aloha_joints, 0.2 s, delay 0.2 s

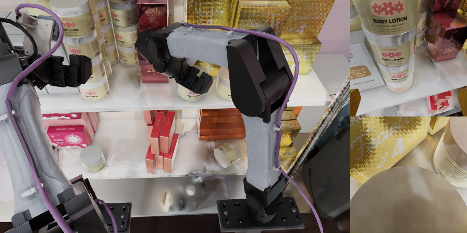R joints 39 108 90 -64 45 80, 368 -71 61, 52 -49 -70, -69 -72 -1, 90. L joints 30 46 61 -48 39 23, 246 241 219, 88 -22 -42, -25 -97 -1, 92. Camera -245 8 567, 67 -2 -75, -4 -100 0
[0.521, 0.794, 1.056, -0.845, 0.683, 0.398, 0.99, 0.676, 1.888, 1.569, -1.114, 0.784, 1.395, 0.97]

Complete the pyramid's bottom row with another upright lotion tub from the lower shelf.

[0.521, 0.794, 1.056, -0.845, 0.683, 0.398, 1.00, 0.674, 1.870, 1.537, -1.110, 0.826, 1.398, 0.79]
